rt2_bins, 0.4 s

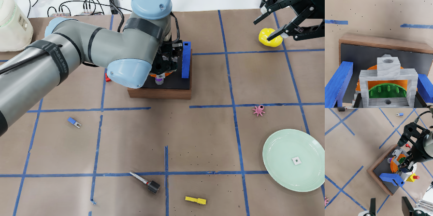R 515 -215 438, 18 44 -88, 61 65 45, 38. L 628 10 189, 26 1 -97, -9 100 -1, 70. Camera 177 -28 802, 42 4 -91, -1 -100 -5

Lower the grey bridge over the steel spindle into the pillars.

0 128 128 128 128 128 128 144 128 131 128 128 128 111 88
